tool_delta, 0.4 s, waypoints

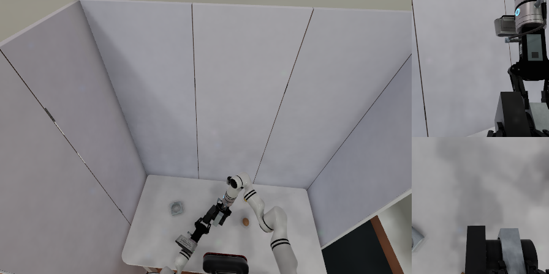R 91 1156 458, -19 98 -10, 84 11 -53, 29. L 13 1173 436, 53 3 85, 85 9 -53, 29. Camera 1353, 0 74 67, 100 -1 0

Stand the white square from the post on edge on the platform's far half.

R500568490500500499471 L501500500500500500471
